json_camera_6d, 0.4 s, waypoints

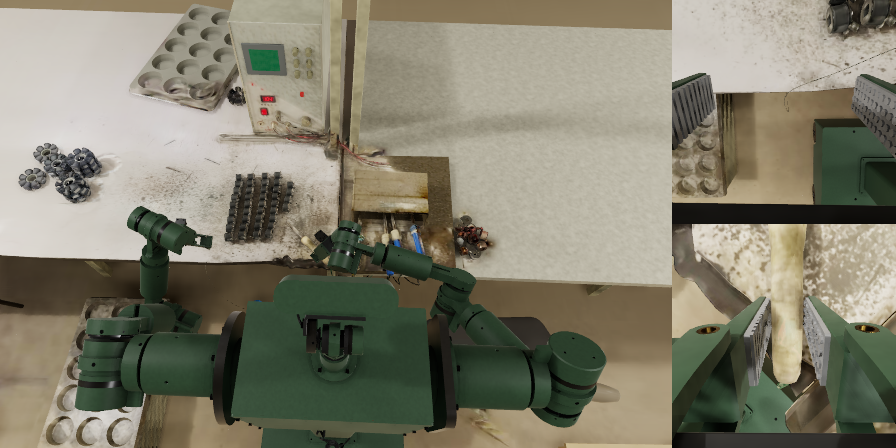R -51 95 1320, -25 25 94, 72 -60 35, 23. L -424 63 1219, 0 21 98, 100 6 -2, 85. Camera 1200, 1 -49 -87
{"right": {"position": [-0.051, 0.095, 1.320], "rotation": [-0.648, -0.762, 0.029, 0.720, -0.599, 0.349], "gripper": 0.023}, "left": {"position": [-0.424, 0.063, 1.219], "rotation": [0.061, -0.975, 0.213, 0.998, 0.059, -0.016], "gripper": 0.085}}

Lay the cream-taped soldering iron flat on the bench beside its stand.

{"right": {"position": [-0.051, 0.093, 1.318], "rotation": [-0.647, -0.762, 0.028, 0.720, -0.599, 0.350], "gripper": 0.045}, "left": {"position": [-0.424, 0.063, 1.219], "rotation": [0.061, -0.975, 0.213, 0.998, 0.059, -0.016], "gripper": 0.085}}
